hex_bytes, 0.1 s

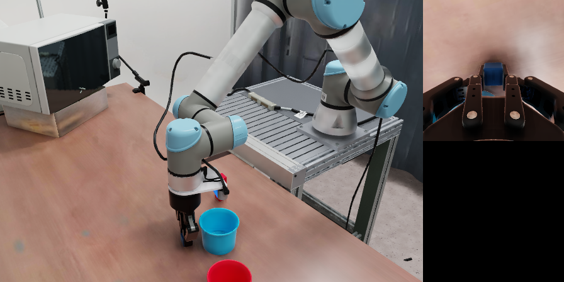R -62 698 722, 0 100 0, -33 0 95, 27. Camera 713, 0 50 87, 100 0 0

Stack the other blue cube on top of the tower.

7FB81B7A5800800800FFF
